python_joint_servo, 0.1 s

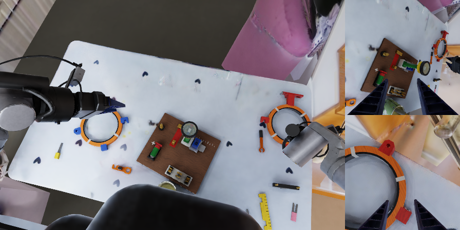R joints -65 -64 87 -78 -48 52 24, 468 -447 70, 37 -42 -83, -83 -55 -10, 39. L joints -6 57 13 -124 84 73 43, 372 215 280, 45 -55 -70, 18 -71 68, 46. Camera 140 -12 915, 36 8 -93, 23 -97 0
right.servo_j([-1.126, -1.119, 1.519, -1.353, -0.835, 0.903, 0.414])
right.gripper.move(0.039)
left.servo_j([-0.098, 0.991, 0.224, -2.161, 1.473, 1.281, 0.747])
left.gripper.move(0.046)

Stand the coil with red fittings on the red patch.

right.servo_j([-1.105, -1.058, 1.524, -1.237, -0.844, 0.846, 0.379])
right.gripper.move(0.038)
